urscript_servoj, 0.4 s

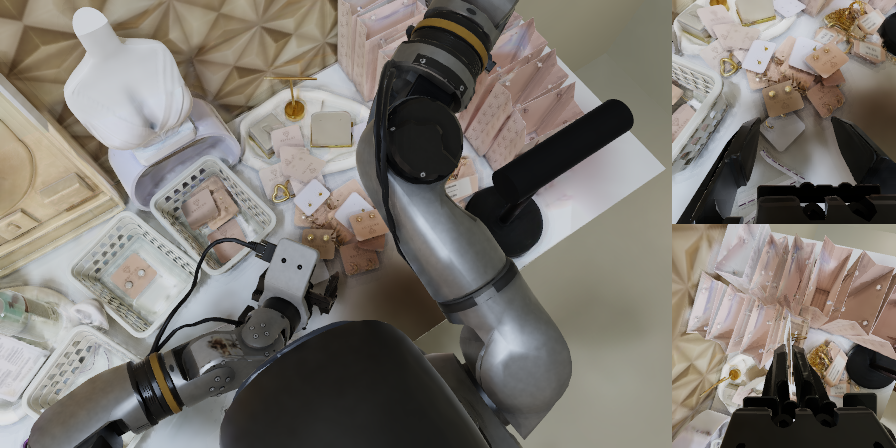R joints -119 -22 -107 25 -84 68 -19, 333 -342 230, 30 -38 -87, -93 -34 -17, 5. L joints -66 42 -87 -30 -88 21 43, 225 -62 64, 44 -63 -65, -80 -59 3, 64. Camera 49 6 743, 29 -18 -94, -54 -84 0
servoj([-2.0827, -0.3786, -1.8705, 0.4316, -1.4745, 1.1926, -0.3268]) # right
rq_move(240) # right
servoj([-1.1440, 0.7265, -1.5100, -0.5223, -1.5316, 0.3641, 0.7423]) # left
rq_move(54) # left

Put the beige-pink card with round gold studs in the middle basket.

servoj([-2.0402, -0.5261, -1.8984, 0.5425, -1.4026, 1.0810, -0.5893]) # right
rq_move(255) # right
servoj([-1.1310, 0.6410, -1.4975, -0.5052, -1.6118, 0.3600, 0.8774]) # left
rq_move(57) # left
